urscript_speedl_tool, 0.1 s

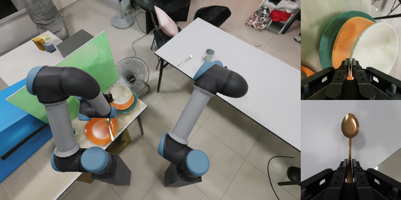R 579 1151 794, 42 90 9, 21 0 -98, 9. L -283 1120 617, 41 85 32, 66 -52 54, 6. Camera 1229, 1 87 49, 100 -1 0

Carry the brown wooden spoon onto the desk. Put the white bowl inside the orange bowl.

speedl(in_tool([0.000, 0.000, 0.000, 0.00, 0.00, 0.00]), a=5) # right
rq_move(255) # right
speedl(in_tool([0.003, -0.025, 0.038, 0.00, 0.00, 0.00]), a=5) # left
rq_move(255) # left
